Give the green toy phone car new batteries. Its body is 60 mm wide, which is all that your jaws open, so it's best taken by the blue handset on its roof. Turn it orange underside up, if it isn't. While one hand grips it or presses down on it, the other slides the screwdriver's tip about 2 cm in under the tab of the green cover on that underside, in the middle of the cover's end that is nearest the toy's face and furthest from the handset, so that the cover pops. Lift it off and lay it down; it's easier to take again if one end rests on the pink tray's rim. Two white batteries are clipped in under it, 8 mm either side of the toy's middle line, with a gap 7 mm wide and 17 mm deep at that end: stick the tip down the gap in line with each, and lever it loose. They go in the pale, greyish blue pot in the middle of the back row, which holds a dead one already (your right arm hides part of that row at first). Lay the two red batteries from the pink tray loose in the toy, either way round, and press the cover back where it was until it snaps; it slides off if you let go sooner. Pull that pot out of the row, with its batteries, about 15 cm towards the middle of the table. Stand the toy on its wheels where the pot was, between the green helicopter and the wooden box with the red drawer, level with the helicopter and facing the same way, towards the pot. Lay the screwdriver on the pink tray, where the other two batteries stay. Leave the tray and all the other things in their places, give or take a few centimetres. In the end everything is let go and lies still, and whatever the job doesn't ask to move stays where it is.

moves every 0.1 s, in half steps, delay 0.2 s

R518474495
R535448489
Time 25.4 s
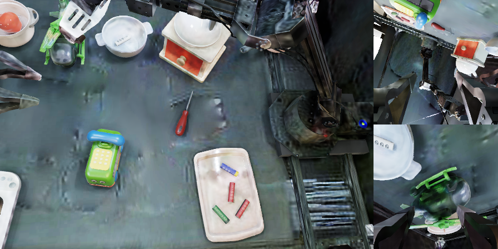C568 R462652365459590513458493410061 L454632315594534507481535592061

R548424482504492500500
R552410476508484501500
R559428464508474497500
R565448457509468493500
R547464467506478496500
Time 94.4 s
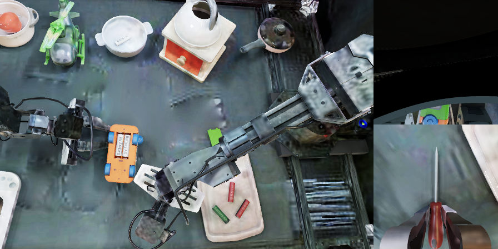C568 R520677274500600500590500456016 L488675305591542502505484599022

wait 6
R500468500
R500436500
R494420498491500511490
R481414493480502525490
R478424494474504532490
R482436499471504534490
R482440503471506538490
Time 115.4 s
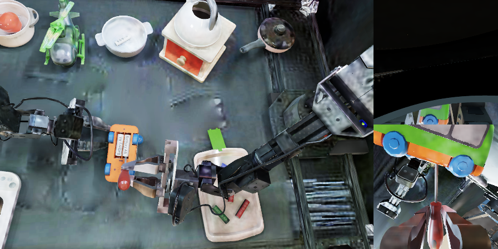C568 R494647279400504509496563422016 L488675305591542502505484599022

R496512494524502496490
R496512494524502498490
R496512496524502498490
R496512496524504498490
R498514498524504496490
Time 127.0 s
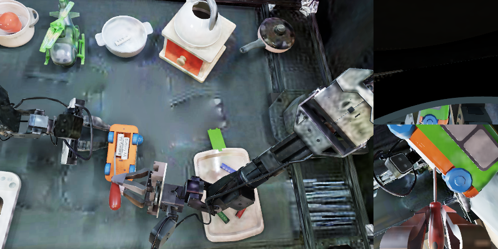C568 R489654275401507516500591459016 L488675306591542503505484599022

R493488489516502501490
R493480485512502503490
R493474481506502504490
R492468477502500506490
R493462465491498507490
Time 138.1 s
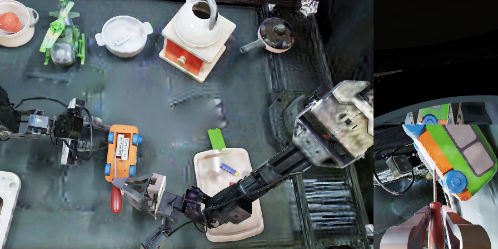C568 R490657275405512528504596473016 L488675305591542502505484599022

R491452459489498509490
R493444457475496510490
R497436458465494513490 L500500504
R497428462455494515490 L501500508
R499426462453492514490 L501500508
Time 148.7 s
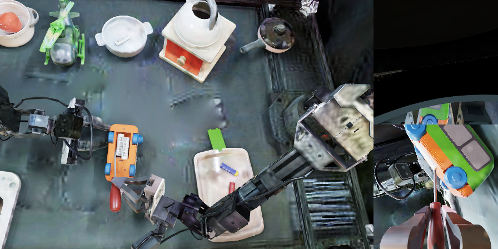C568 R490656276409515539504596472016 L488675306591542503504484599022

R494468475
R494460467493498508490
R495454458487496509490
R495446456475496510490
R495438456463494511490
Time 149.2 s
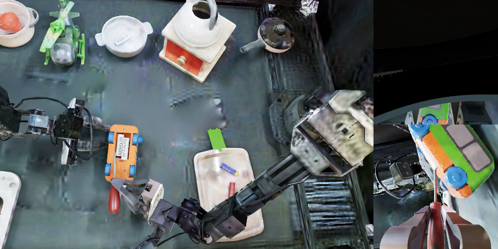C568 R489656275411516542504596473016 L488675305591542502505484599022

R497430458453492513490 L502500506
R499426460449492514490 L502500506
R501438466467492512490 L499502508
R500450472483494509490 L499500510
R500458476493494508490 L499500510
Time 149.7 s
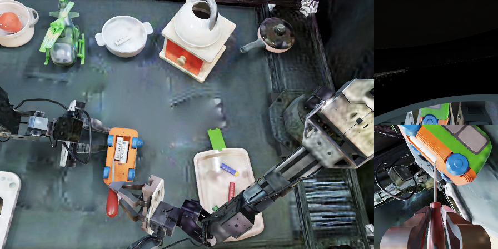C568 R489651272410523537501586448016 L488675304591542500507484598022

R500460476493494508490 L501500508
R500458476493494508490 L499500508
R500460476495494508490 L499500508
R499468482497496508490 L500500504
R497472492498498506490 L500500494
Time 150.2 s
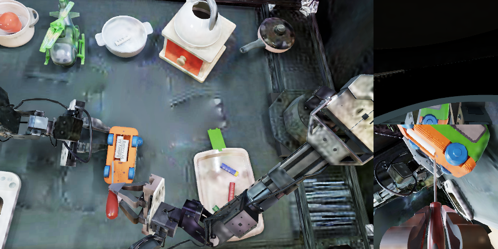C568 R490649269409524534502584446016 L488675306591542503504484599022

R494480502 L499500488
R494486504 L501500490
R496492504 L501500492
R496494504 L501500492
R496496504 L500500494
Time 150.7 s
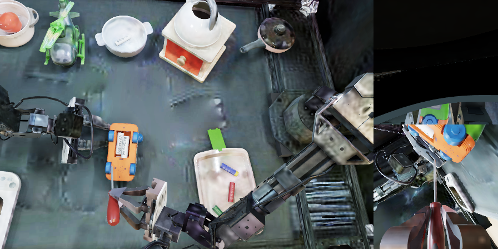C568 R490647268408522533501584445016 L488675306591542503504484599022

R498500504 L500500496
R498498504
hold
hold
hold
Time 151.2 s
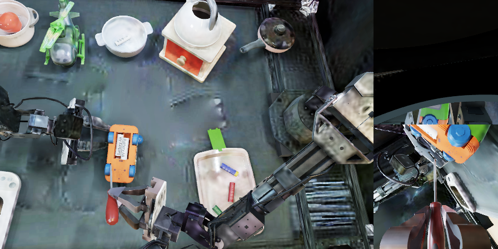C568 R489646268408522533500584445016 L488675305591542502505484599022

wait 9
R501496508488504497490
R501490518478506494490
R498486526471508492490
R498488532469510490490
R500492532469510490490
R502492530467510489490
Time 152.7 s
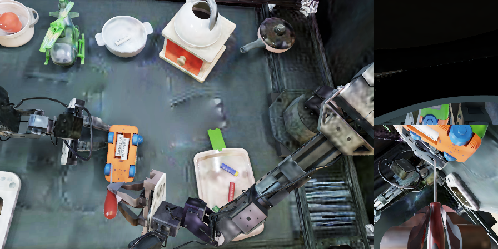C568 R489643271411531533501575433016 L488675305591542502505484599022

R504494528467510489490
R504496530469510488490
R504506524481506491490
R503516514490502493490
R504524506
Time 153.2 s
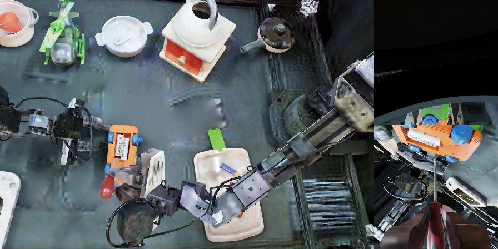C568 R488640277415544530500557418016 L488675305591542502505484599022

R504524506
R504524506
R503524508
R503526508
R505526508
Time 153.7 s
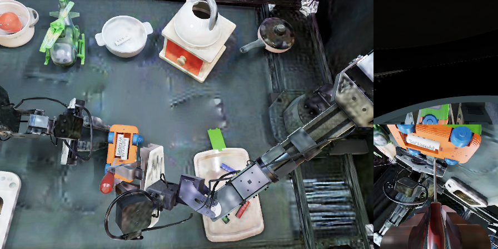C568 R488641277415544530500556417016 L488675305591542502505484599022

R505526508
R503522510
R503520510
R503518510
R503516510
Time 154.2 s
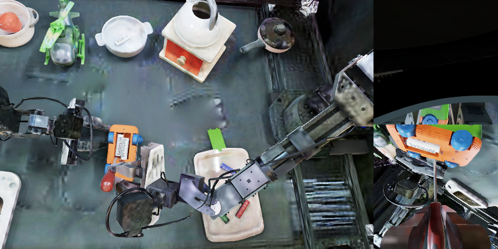C568 R489642279415544530500556417016 L488675305591542502505484599022

R503516510
R503512510
R505512510
R505512510
R503510510
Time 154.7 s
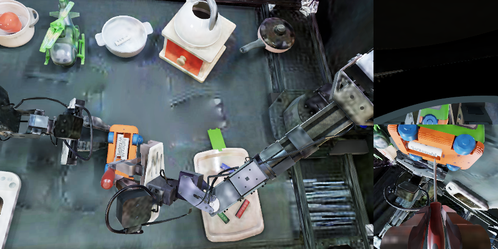C568 R489643280416545530501556417016 L488675305591542502505484599022

R503510508
R504510506
R504516504502500498490
R504522506504500498490
R506530506
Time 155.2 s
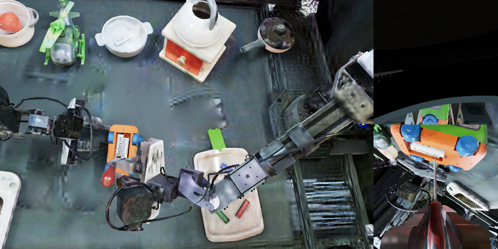C568 R489642280415544530500556417016 L488675305591542502505484599022

R506534506506500496490
R506540506506500494490
R504546506508500495490
R506544504506500494490
R506538504506500494490
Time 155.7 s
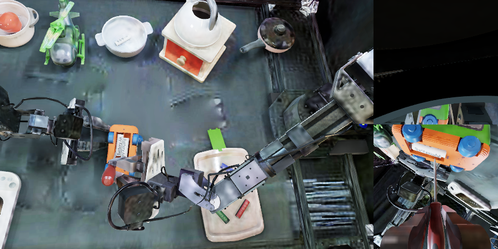C568 R488643281415543531499557418016 L488675305591542502505484599022

R506536504504500494490
R506536502505500492490
R506534502505500492490
R506534502505500492490
R506530502502500494490
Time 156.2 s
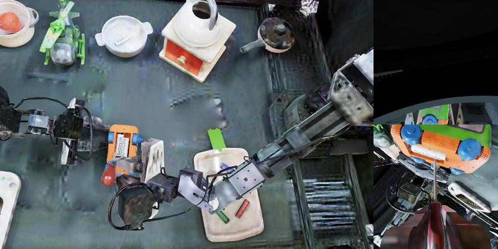C568 R488644281415542531499559419016 L488675305591542502505484599022

R506522502
R506514502
R504512502
R504510500
R504508500
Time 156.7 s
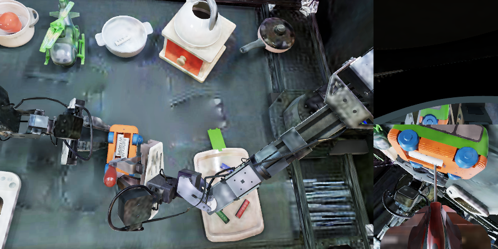C568 R489647281415543531500560420016 L488675305591542502505484599022

R502506500
R502506500
R502506500
R502506500
R502506500
R502506500
R502506500
R502506500
R502506500
R502506500
R502504500
R502504500
R502504500
R502494494
R503486488
R503480484
R503472480
R502470476504502500490
R498466472510504501490
R494474469520506500490
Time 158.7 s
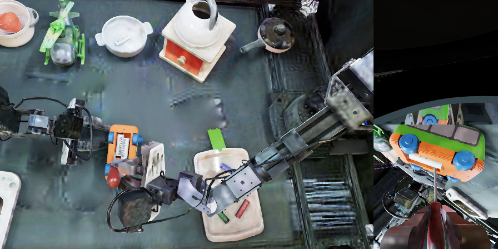C568 R490647281418545535500562421016 L488675305591542502505484599022

R494480471530506500490
R494480477522504502490
R493480481522506502490
R489482483526508500490
R491482485520506502490
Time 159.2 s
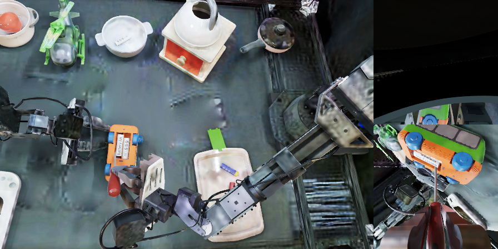C568 R490648279422541546499574433016 L488675305591542502505484599022

R493476487510502505490
R493474489
R493472489
R493472491
R493472491
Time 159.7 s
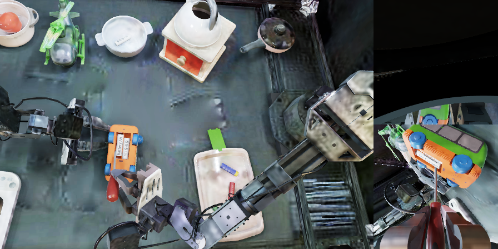C568 R490649278424538552499580440016 L488675305591542502505484599022

R495476492
R493478491
R494482494
R496486498
R498488498
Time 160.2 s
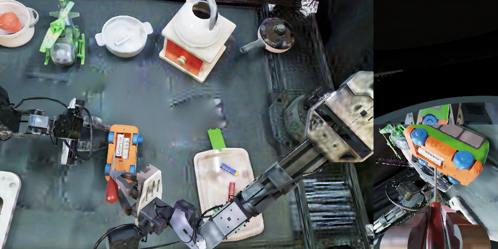C568 R489647277423537552498580440016 L488675305591542502505484599022

R498490500
R498492498
R500492500
R500494500
hold
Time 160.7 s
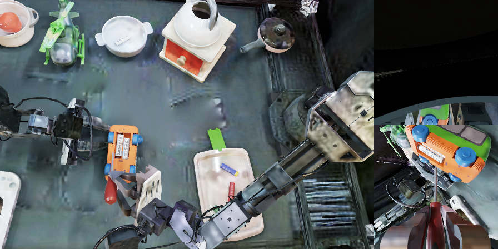C568 R489646277423537552497580440016 L488675305591542502505484599022

hold
hold
R504480494498494500490
R509462489496486502490
R515458491490474505490
R519470493487464507490
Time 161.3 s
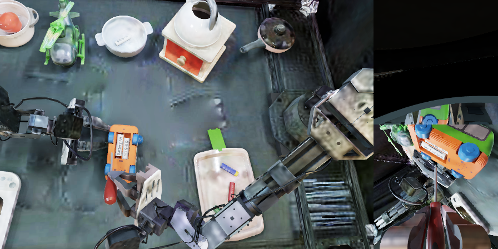C568 R489642276421537549498579438016 L488675305591542502505484599022

R526482500484460503490
R534486505484460501490
R533496513482462497490
R533506513482462495490
R533512511483464489490
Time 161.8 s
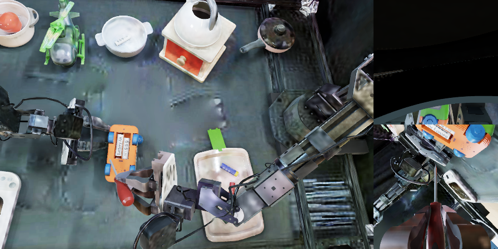C568 R495634273409537517515570430016 L488675305591542502505484599022

R537516511483464487490
R541520511481466483490
R545524511482466479490
R547532512486468471490
R549536512488470467490
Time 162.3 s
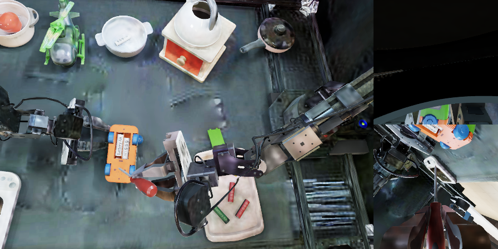C568 R504632273412544481543554428016 L488675305591542502505484599022

R545544509491474463490
R536542503488478469490
R526540506494486471490
R517536509502496476490
R517542511510492471490
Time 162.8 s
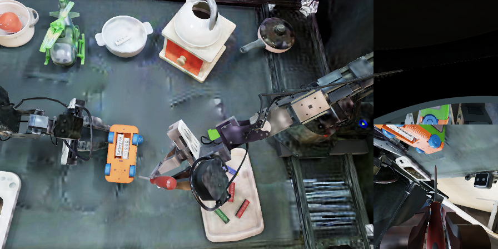C568 R511635273426555462564539433016 L488675305591542502505484599022

R517544511513484465490
R513548513515482459490
R509552511513486455490
R510560507516488453490
R510562507518490453490
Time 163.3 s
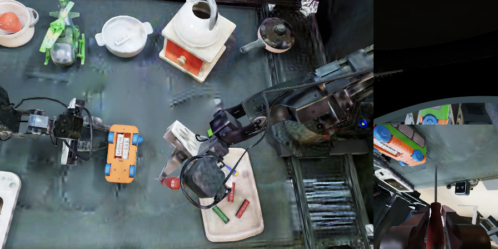C568 R516640274446573459578527444016 L488675305591542502505484599022

R508562507519492455490
R506560506523494458490
R504548506516496471490
R504544502516496473490
R504544498516496473490
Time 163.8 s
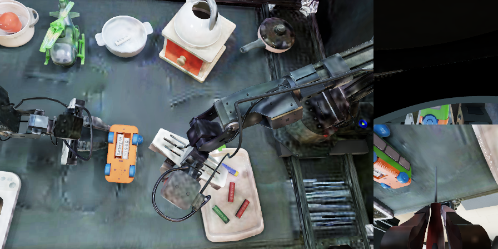C568 R518647275470590468587512452016 L488675305591542502505484599022

R504546496516496473490
R502538496511498481490
R504536496511500483490
R504538496513500481490
R506540496516498479490
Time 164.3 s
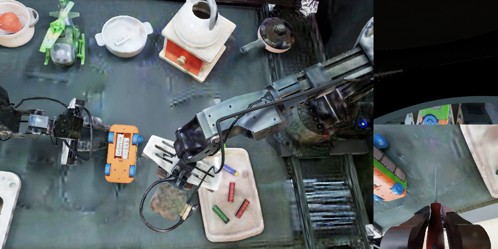C568 R519651276482596478589506455016 L488675305591542502505484599022

R506540496516498479490
R504534496509500485490
R502526496505500488490
R502524498501500492490
R502524496500500494490
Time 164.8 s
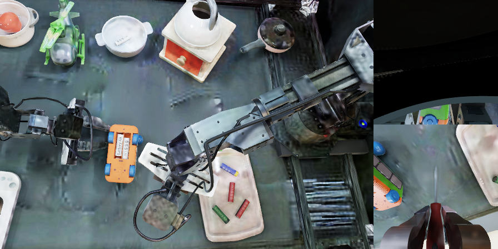C568 R519654276491599487590503457016 L488675305591542502505484599022

R502524496500502494490
R502522496498502494490
R504518496498500494490
R502510496
R500506500
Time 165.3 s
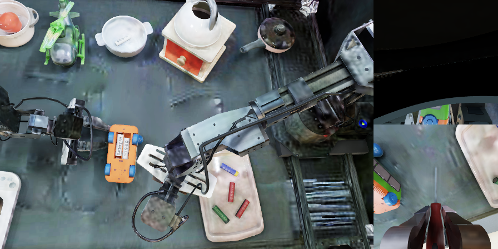C568 R519656275493599487590501456016 L488675305591542502505484599022

hold
hold
hold
hold
R504512502513500491490
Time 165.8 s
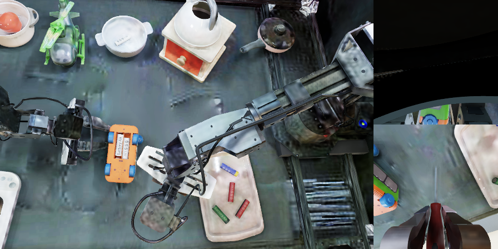C568 R519657275494599487590500457016 L488675305591542502505484599022

R506522502527500482490
R510528501538498479490
R508528499540496479490
R506526502541498483490
R506522504541500485490
R506522504535500489490
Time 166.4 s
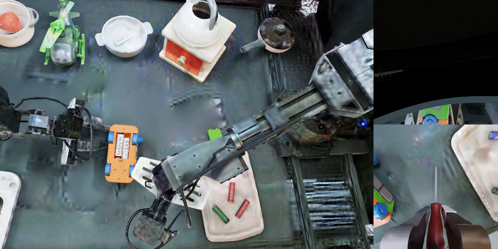C568 R521663276509598514590498457016 L488675305591542502505484599022

R506524502527500492490
R502530502516500497490
R500532502508500499490
R498528498494500506490
R496524496483500511490
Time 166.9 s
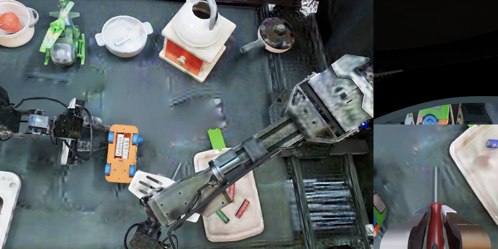C568 R521669276515595528590499456016 L488675305591542502505484599022

R496522496475500512490
R498514500475500514490
R498502502481502511490
R500500502483502511490
R500502500483500509490
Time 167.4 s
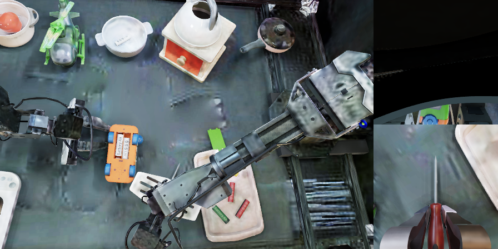C568 R520676274508599514590499457016 L488675305591542502505484599022

R500502500485500509490
R502504502485502509490
R502504504483502509490
R504504504487502507490
R504502506494502504490
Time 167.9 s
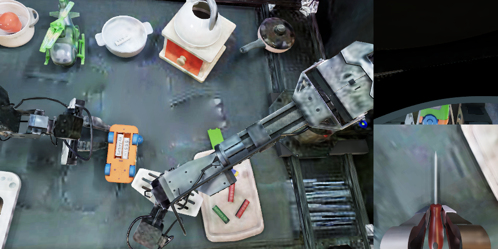C568 R520677273501600502590500457016 L488675305591542502505484599022

R506502506
R508502507500500500514
R507502509500500500512
R507502509500500500510
R508500505
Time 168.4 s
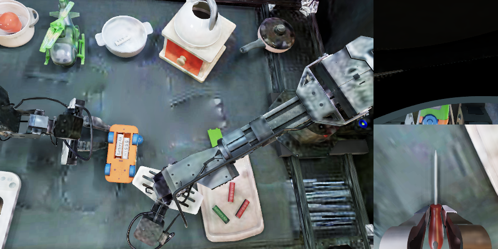C568 R519677273499600500590501456025 L488675305591542502505484599022

R508500505
R506500502
R504500502
hold
hold
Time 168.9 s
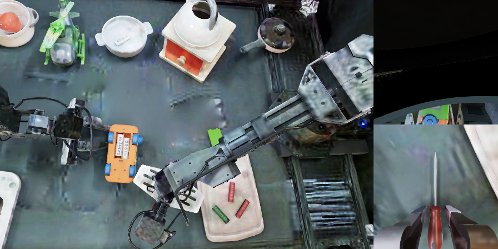C568 R520677273499600500590500457026 L488675305591542502505484599022

R502502502502500498473
R500502500502500498473
R498502500500500500486
R496502498500500502486
R496502498500500502486
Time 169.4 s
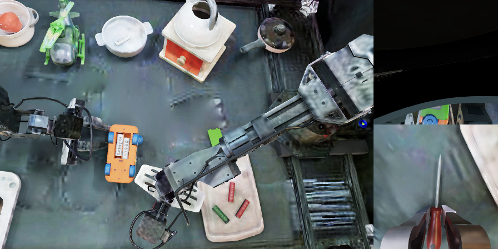C568 R521677274501600500590500457015 L488675305591542502505484599022

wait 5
R498468500
R496436500
R492422497491502509490
R483418493480502523490
R481430493474502530490
R484440497471504534490
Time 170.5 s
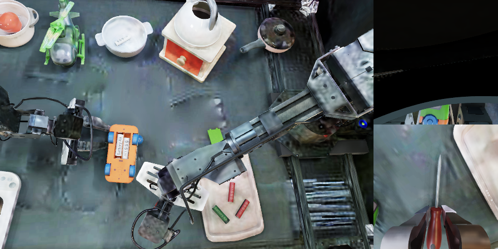C568 R521669274498600497590501457015 L488675305591542502505484599022

R484444497471506536490
R482444497471506538490
R484444497473506538490
R484444497475508540490
R482446499477508540490
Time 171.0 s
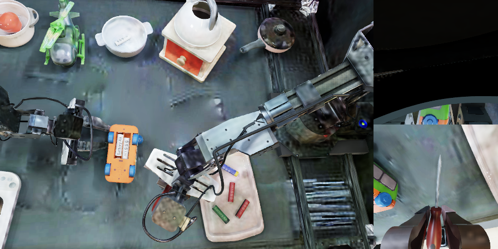C568 R519658273470593477587516453015 L488675305591542502505484599022

R482444499477508542490
R480446498479510543490
R478448498481512543490
R476452498485512543490
R476452494487510543490
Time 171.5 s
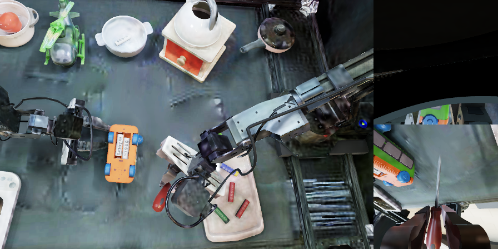C568 R515649273443575467576534445015 L488675305591542502505484599022

R473454490489510543490
R475458486489504537490
R479468490496510530490
R470472494498516530490
R460472495497524536490
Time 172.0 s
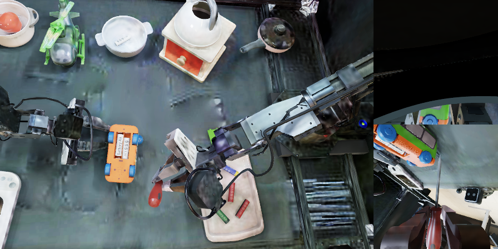C568 R511642273425557466564549441015 L488675305591542502505484599022

R450484496497530536490
R446496494501526534490
R446498494506526533490
R447492490507526535490
R449492488509526535490
